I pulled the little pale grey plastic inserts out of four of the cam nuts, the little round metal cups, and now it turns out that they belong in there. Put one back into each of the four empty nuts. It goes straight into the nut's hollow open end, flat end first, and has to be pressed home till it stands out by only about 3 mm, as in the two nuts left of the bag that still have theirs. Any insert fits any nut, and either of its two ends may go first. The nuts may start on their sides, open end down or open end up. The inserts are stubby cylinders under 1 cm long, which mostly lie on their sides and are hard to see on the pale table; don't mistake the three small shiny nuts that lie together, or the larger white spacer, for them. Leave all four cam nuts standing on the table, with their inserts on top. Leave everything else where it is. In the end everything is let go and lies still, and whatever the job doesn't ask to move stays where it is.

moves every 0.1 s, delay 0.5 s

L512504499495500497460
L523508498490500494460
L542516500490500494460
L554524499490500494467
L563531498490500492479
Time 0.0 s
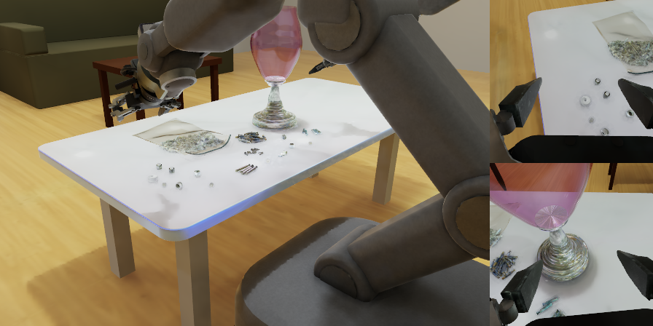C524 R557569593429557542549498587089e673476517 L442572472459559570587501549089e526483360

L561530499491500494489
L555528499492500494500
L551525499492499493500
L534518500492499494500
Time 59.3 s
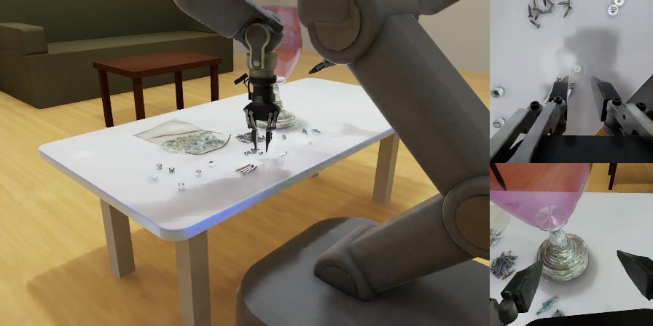C524 R557569593429557542549498587089e673476517 L513606505499600500597501475027e445483467

L501520500
L501521498e507499516
L500517498e506495520
L496510501
L497507500
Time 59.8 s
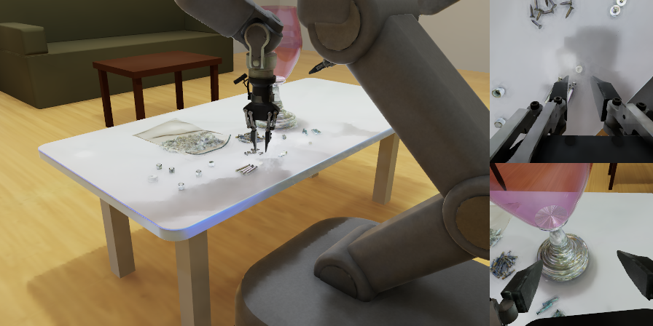C524 R557569593429557542549498587089e673476517 L512606506499600500597501475027e445482469

L500504500
L501502499e501496506
Le501496506
hold
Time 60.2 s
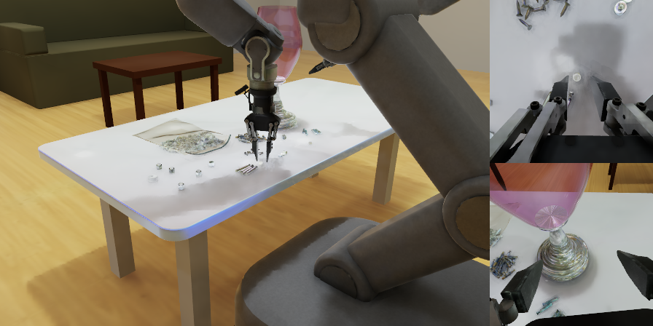C524 R557569593429557542549498587089e673476517 L513613505499600500597501475027e447483473

hold
hold
L500500500500500500474
L500500500500500500474
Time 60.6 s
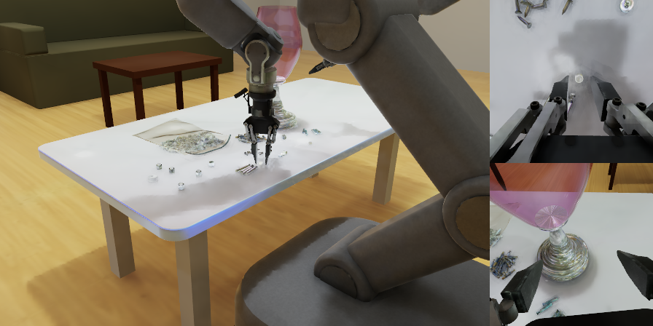C524 R557569593429557542549498587089e673476517 L513615505499600500597501475027e448483475

L500500500500500500483
L500500500500500500494
L500500500500500499494
L500500500500500499494
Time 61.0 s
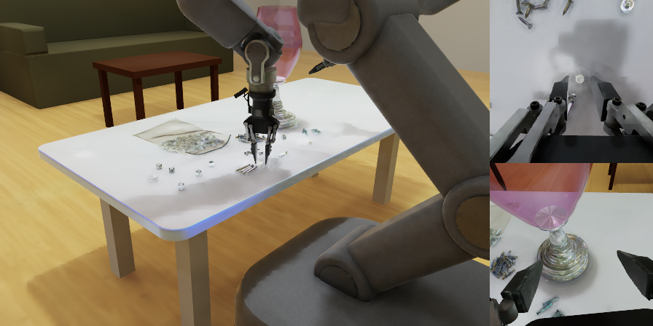C524 R557569593429557542549498587089e673476517 L512615505499600500597501475022e448482475

L498496501
L499493500
L492487499500491500494
L484482497500481500494e485487483
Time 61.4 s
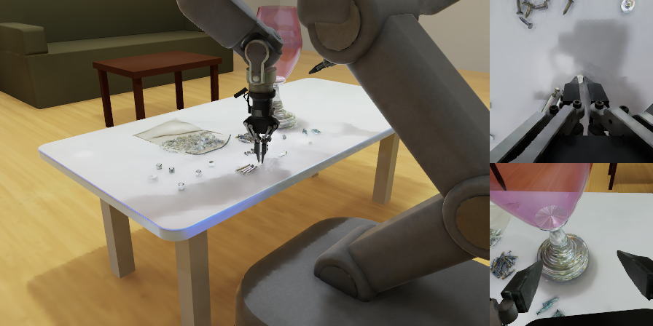C524 R557569593429557542549498587089e673476517 L513615505499600500597501475008e448482475

L459484496500474499494e477480467
L439488495501471499494
L434496495501471501494
L446500496500474500494
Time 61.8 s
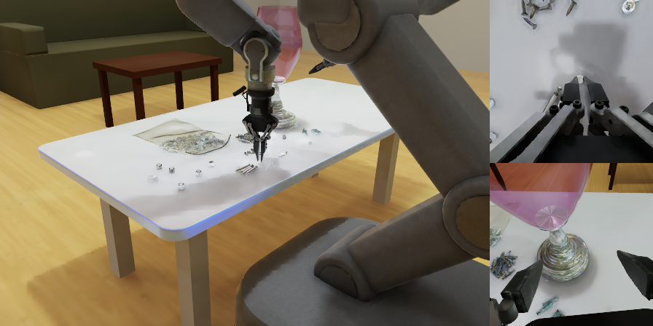C524 R557569593429557542549498587089e673476517 L511613505499600499597501478008e446481474

L467503498500479499494
L480503501501483500494
L496502501501492500494
hold
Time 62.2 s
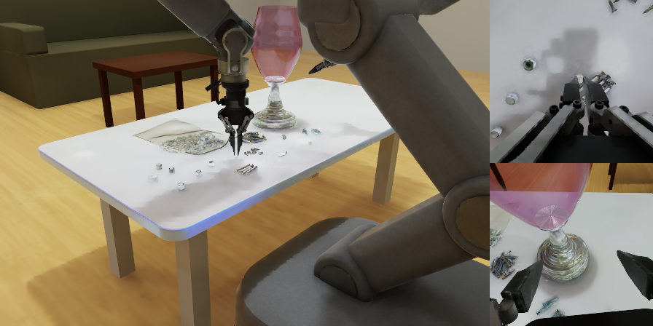C524 R557569593429557542549498587089e673476517 L493608503499600499599501515008e438474461

L502500500
L502500501
L502500501
hold
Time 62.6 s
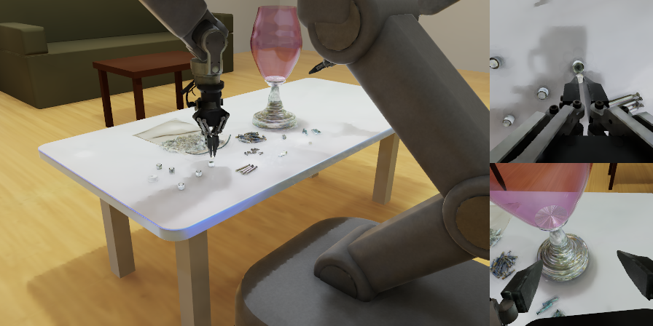C524 R557569593429557542549498587089e673476517 L480609502500600499591501542008e435472451

hold
hold
L499501502
L498503504
L497504505
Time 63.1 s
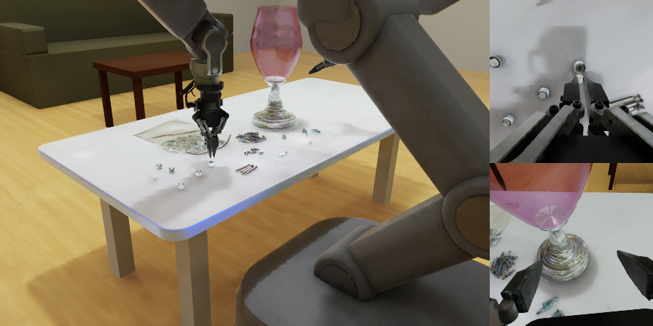C524 R557569593429557542549498587089e673476517 L480609502499600499590501543008e435473450

L498503504
L499503502
L500503500
L500503500
L499502500
hold
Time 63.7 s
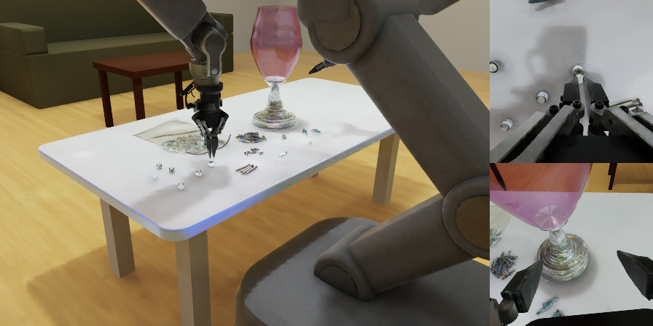C524 R557569593429557542549498587089e673476517 L479610503500600500590500543008e436473451

hold
hold
hold
hold
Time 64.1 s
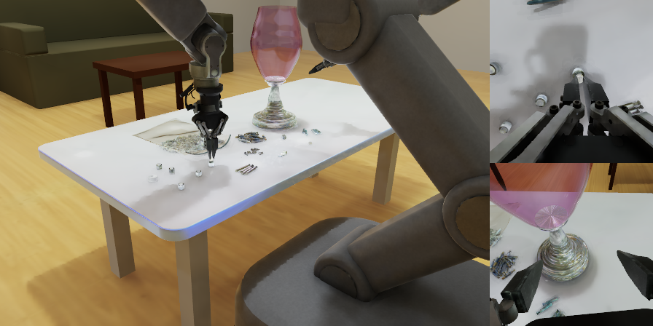C524 R557569593429557542549498587089e673476517 L479611504500600500590500543008e436474452

L500502499
L500502499
L500502499
L500502500
L500502499
L500502499
L500503499
L500503500
hold
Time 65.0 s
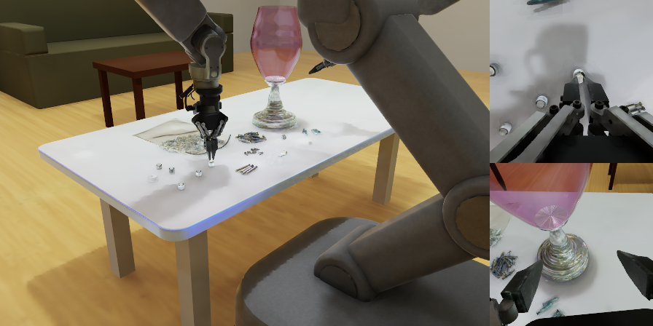C524 R557569593429557542549498587089e673476517 L479612504500600500590500543008e436474452

hold
hold
hold
L500500500500499500514
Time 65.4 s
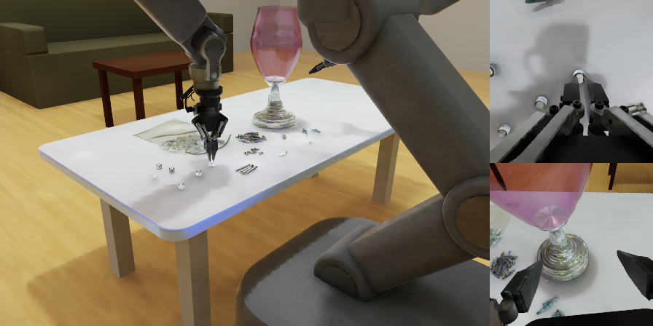C524 R557569593429557542549498587089e673476517 L479613503500600499591500542008e436475452

L500499500500499500508
L500498500499500500505
L500498500
L500496501
L499494501
L499495501
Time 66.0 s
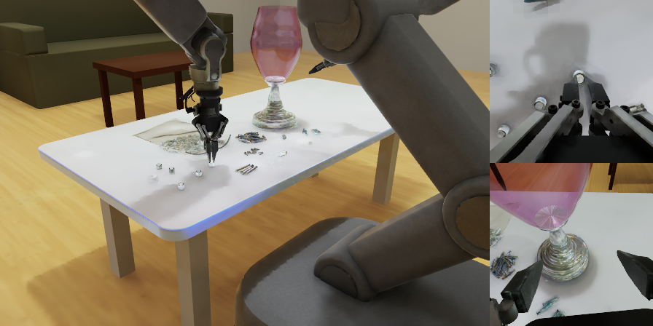C524 R557569593429557542549498587089e673476517 L479613504500600499590500543012e437475452

L499497501
L499498501
hold
hold
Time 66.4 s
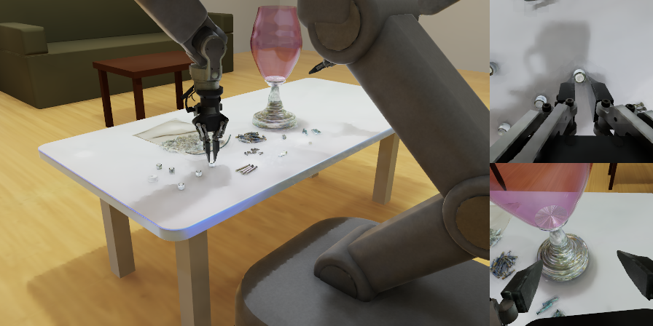C524 R557569593429557542549498587089e673476517 L479612503500600499590501543015e437475452

hold
hold
hold
hold
L500500500501500500486
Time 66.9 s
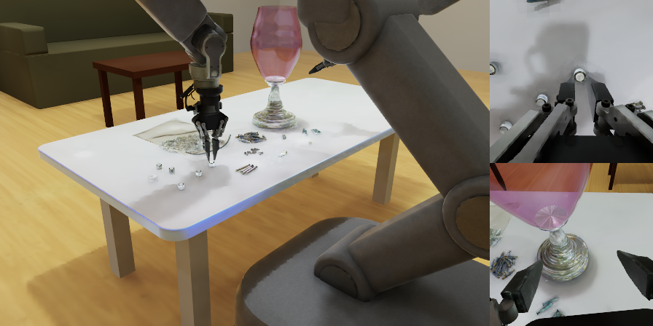C524 R557569593429557542549498587089e673476517 L479611503500600499590501543015e436474452

L501501499501500500486
L501502499500500499492
L501503499
L500504499
L500505499
L501505499
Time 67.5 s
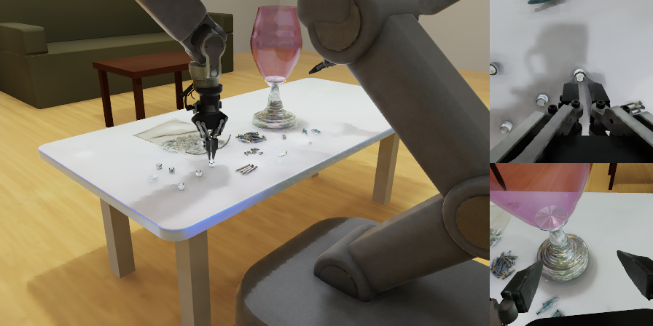C524 R557569593429557542549498587089e673476517 L479611504500600499590501543005e436474452

L501504499
L501504499
L501504499
L500503498
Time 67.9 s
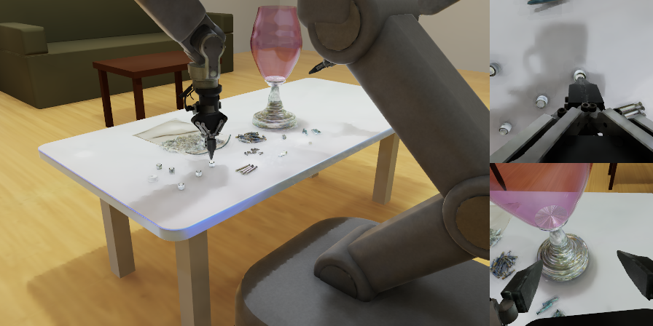C524 R557569593429557542549498587089e673476517 L479612504501600499590500543000e436474452

L501502498
L501497499
L501492499
L500493499
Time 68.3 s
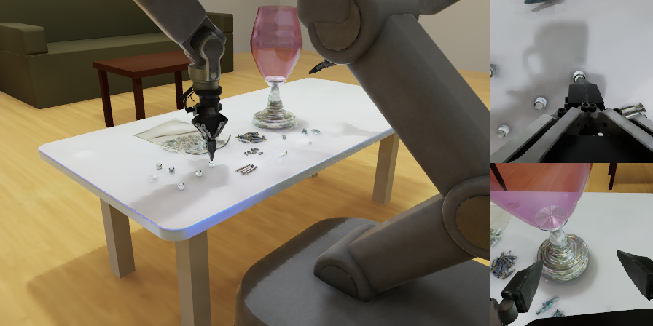C524 R557569593429557542549498587089e673476517 L479613504501600499590500543000e436475452

L500497500
hold
hold
hold
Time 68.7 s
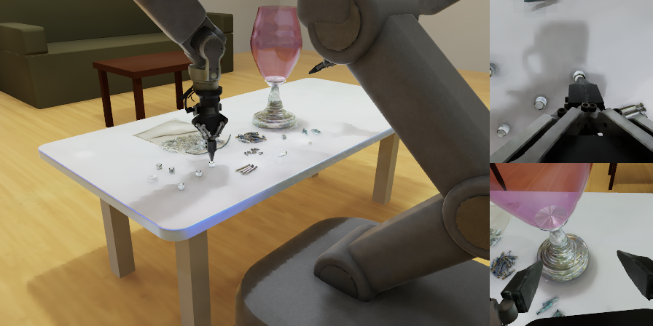C524 R557569593429557542549498587089e673476517 L479612503501600499590500543000e436475452

L500497500500500501526
L500493500500500501526
L510493510506501502522
L518495519511502505508
L539497527511503504500
L552498535510504503500
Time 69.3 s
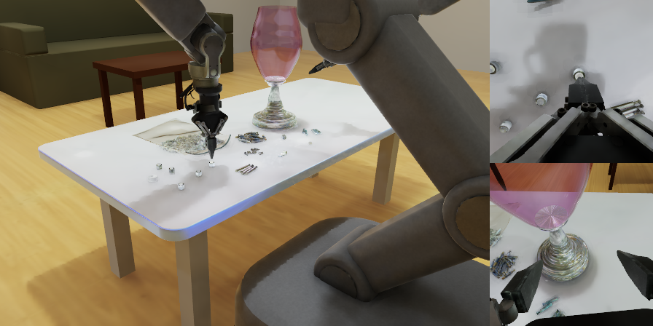C524 R557569593429557542549498587089e673476517 L479611503500600499590500543002e436474451

L555498541510504503500e523537522
L553499541509503503500e527540520
L554501540508502501500
L551501542509502502500
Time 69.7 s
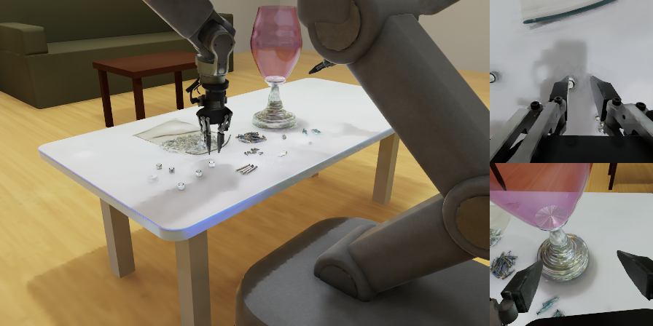C524 R557569593429557542549498587089e673476517 L483608509494599509591502542026e437476453

L548502542509502503500e537536521
L550502540509502503500e542539514
L545503535509501502500
L540503532509502503500
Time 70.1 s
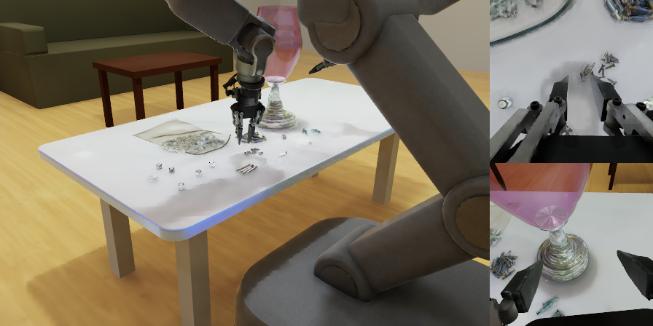C524 R557569593429557542549498587089e673476517 L503607526489597523593501537026e446489462

L525503522509502504500e528524498
L518503513509503503500e521524485
L508506500504500501500
L503504498
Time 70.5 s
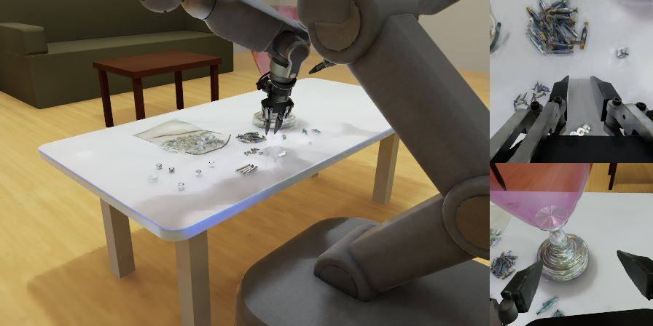C524 R557569593429557542549498587089e673476517 L523606544486592537594501533027e461502471

hold
hold
hold
L499508506500497500500
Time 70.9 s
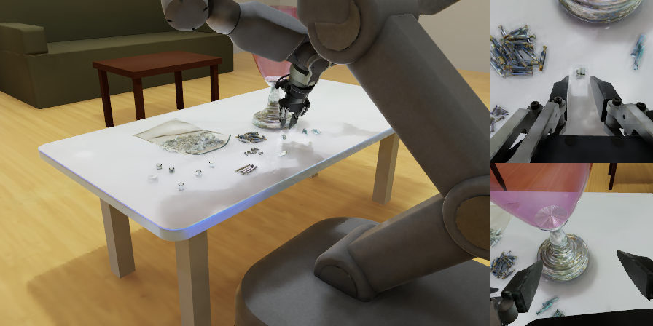C524 R557569593429557542549498587089e673476517 L533606553484585549595501530027e471510473

L498516511500494500500
L497517510500495500500e518515492
L496515507e513514487
L497512502
L497508502
L499503502
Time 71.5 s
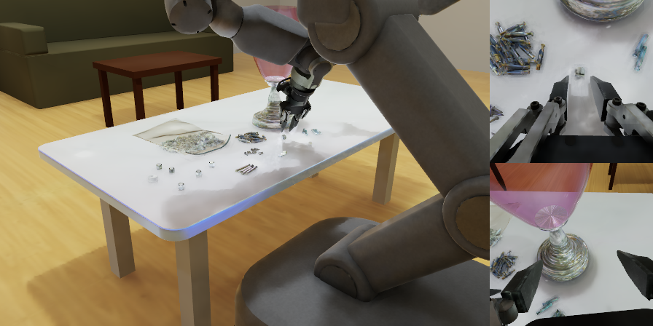C524 R557569593429557542549498587089e673476517 L533609554482585549594501533027e473512472

Le503504494
Le503504494
L501502498
hold
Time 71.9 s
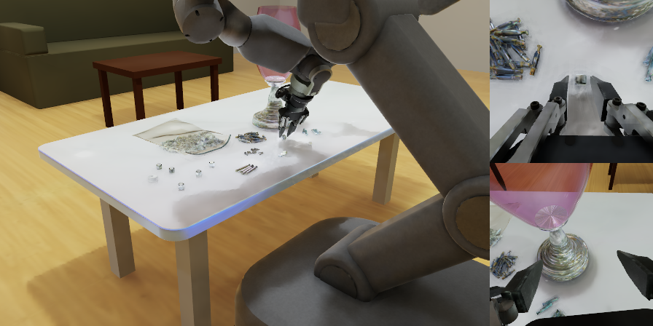C524 R557569593429557542549498587089e673476517 L532614557480585549593501536027e478516470

hold
hold
hold
L500500499500500500474
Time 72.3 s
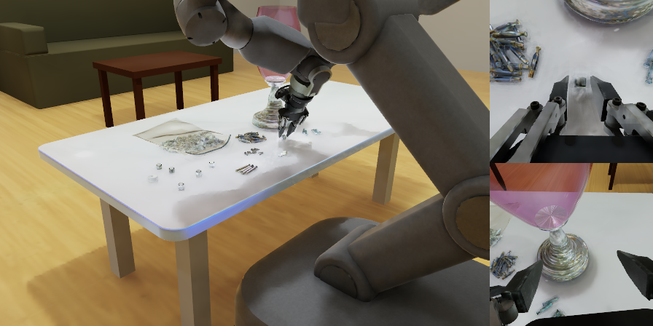C524 R557569593429557542549498587089e673476517 L532614558480585549593501536027e479517469

L500500499500500500474
L500500500500500500483
L501500500500500500488
L501500500500500500488
L501500500500500500488
L501496500
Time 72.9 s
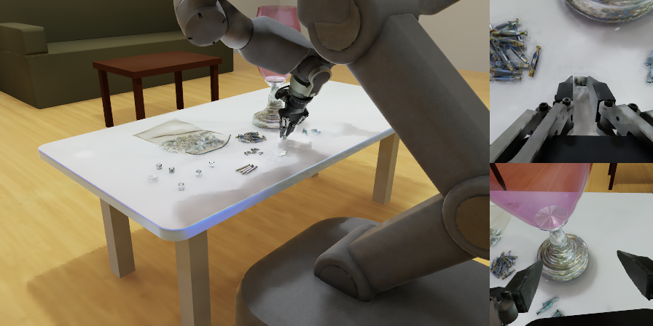C524 R557569593429557542549498587089e673476517 L532614558480585549593501536016e479517468

L500493500
L492487491500494499490
L481483483500488500490e498509473
L471485467500487499490e492510455
L466489453500486498490
L457493448500487499490
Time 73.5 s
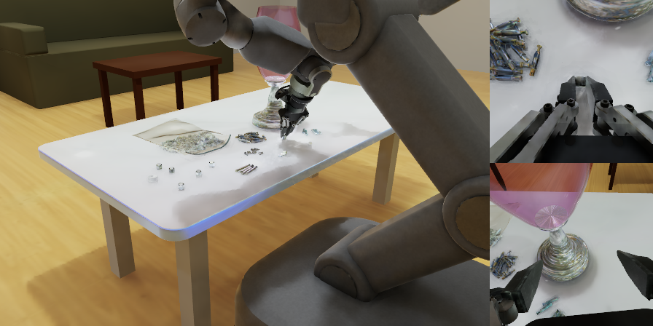C524 R557569593429557542549498587089e673476517 L532614557480585549593501536014e479517467

L461494451501489499490
L458498450501489500490e488494440
L459501449500489499490e493493437
L464505452499488498490
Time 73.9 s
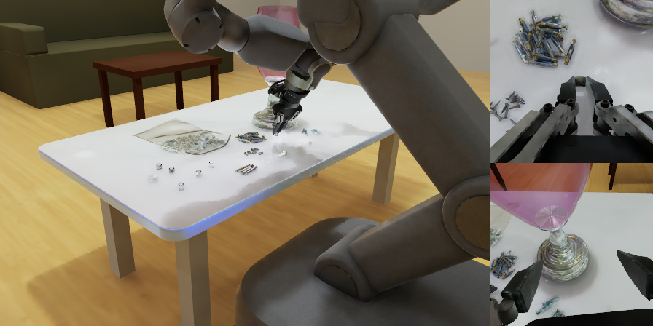C524 R557569593429557542549498587089e673476517 L522609547473585544586502550014e476519456

L467505462501488500490
L478508475501489500490
L486511482500489500490e511504483
L493509493500493500490e512506489
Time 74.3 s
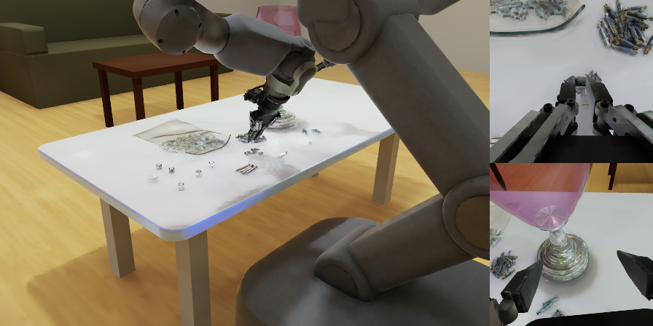C524 R557569593429557542549498587089e673476517 L503608525465585540577502564014e468516435

L498509496
L499505501
L499503501
L499501501
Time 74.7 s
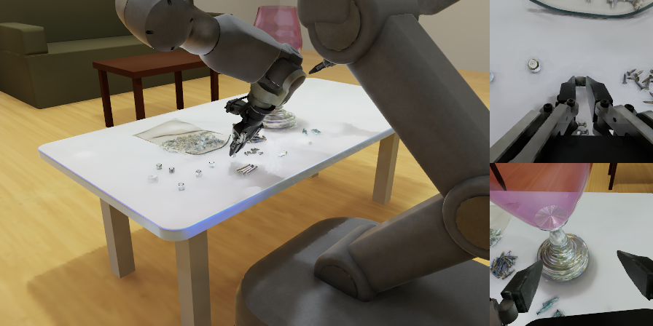C524 R557569593429557542549498587089e673476517 L491611511460585534565501576014e466513421

hold
hold
hold
hold
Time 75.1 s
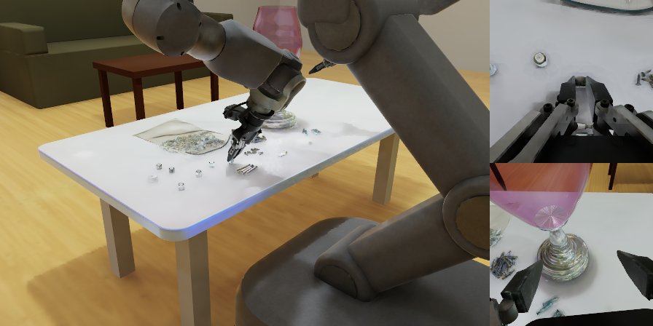C524 R557569593429557542549498587089e673476517 L490614509459585531562501578014e469515419

hold
hold
hold
L500500501500500500514
L500500501500500500514
L500500500500500500512
L500500500500500500505
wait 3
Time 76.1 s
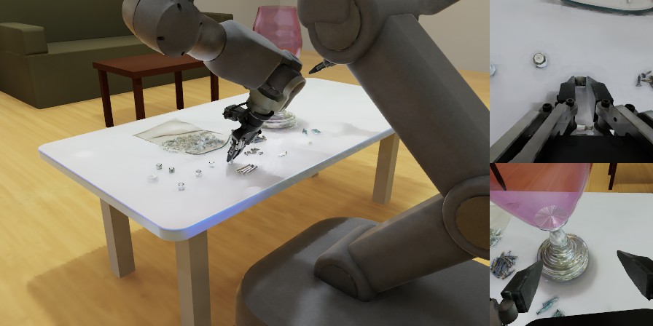C524 R557569593429557542549498587089e673476517 L490614510459585532562501579018e470515419

hold
L500493500
L500486500
L500483501496501494500
L500484501491501488500
L494483507487500481500e485490505
L493487509482499476500e485492514
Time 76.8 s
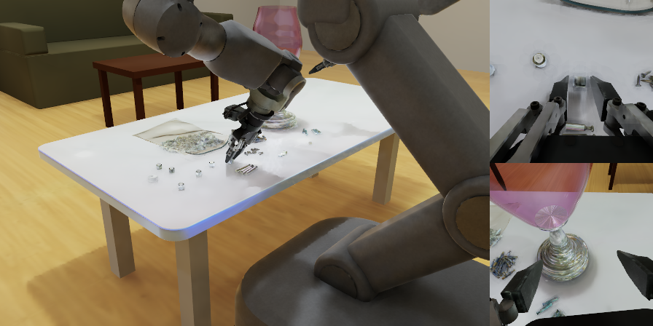C524 R557569593429557542549498587089e673476517 L490614510458585531562501579027e469515419

L487490512482499476500
L485495513482499477500
L485499507483499480500
L485499507485499483500e483487541
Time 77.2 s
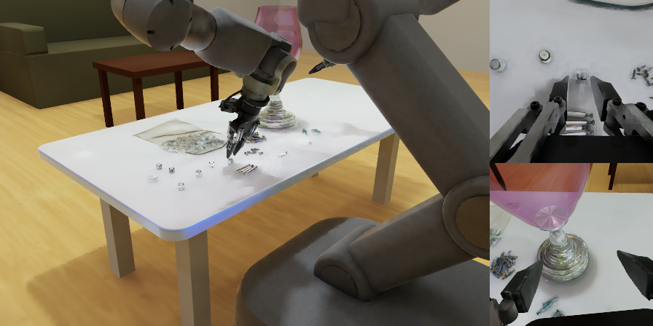C524 R557569593429557542549498587089e673476517 L492610507472594521563502578027e465512420

L490501502488499487500e483485535
L488502502491500492500
L494502498495500496500
L495501500e496495506
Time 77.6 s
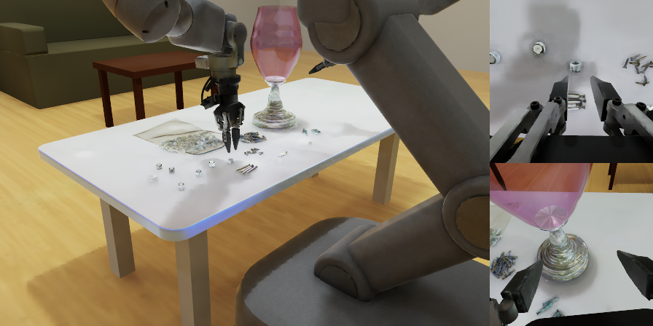C524 R557569593429557542549498587089e673476517 L492607509509599493563499577027e460509429

L498500499e496496503
L498500499
hold
hold
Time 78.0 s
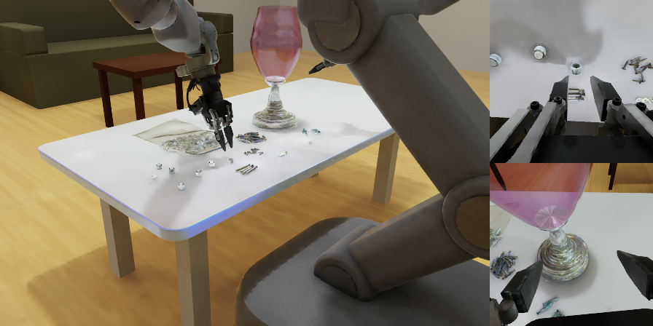C524 R557569593429557542549498587089e673476517 L490606511527594479563499578027e455506441

hold
hold
hold
hold
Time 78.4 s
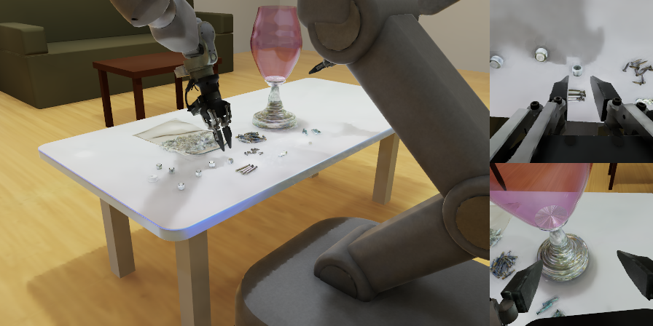C524 R557569593429557542549498587089e673476517 L489607511527594478563500578027e454505442

L502509498
L505518495
L508519493e497497507
L508516494e494492510
L500510497
L500507498
L501503500e496495507
L502501500e496495506
hold
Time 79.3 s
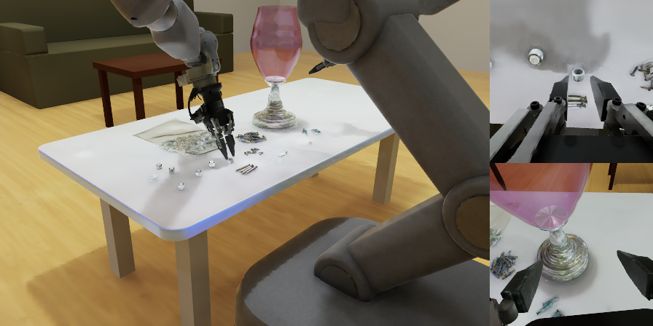C524 R557569593429557542549498587089e673476517 L492613509528594479562499578027e454505443

hold
hold
L501500501500501500474
L500500501500500500474
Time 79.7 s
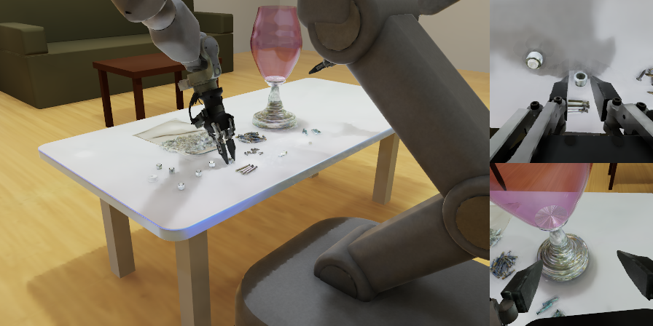C524 R557569593429557542549498587089e673476517 L492615508528594478562500578027e453503445

L500500501500500500483
L500500500500500500488
L500500500500500500488
L500500500500500500488
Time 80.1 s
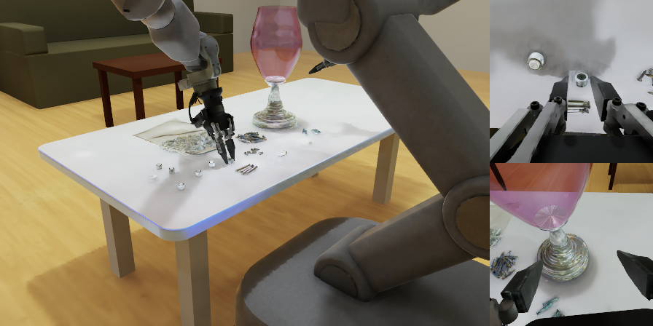C524 R557569593429557542549498587089e673476517 L492615508527594478563500578022e452502445

L500497500
L500493500
L499490501504506505490
L499489502509511510490e486484496
L505488500516518514490e485482487
L503489497520523517490
